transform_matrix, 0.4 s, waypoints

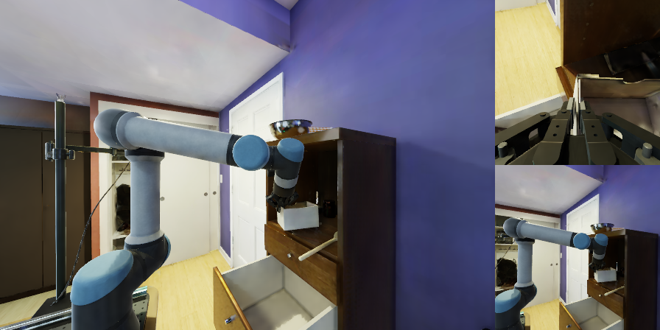R 551 -54 320, 32 53 -78, 91 -39 11, 6. Camera 120 -539 497, 50 87 0, 87 -50 0
matrix: 0.245 0.914 0.325 0.551 0.753 -0.390 0.530 -0.054 0.611 0.115 -0.783 0.320; gripper: 0.006

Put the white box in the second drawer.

matrix: 0.253 0.914 0.317 0.404 0.750 -0.392 0.533 -0.018 0.612 0.103 -0.784 0.318
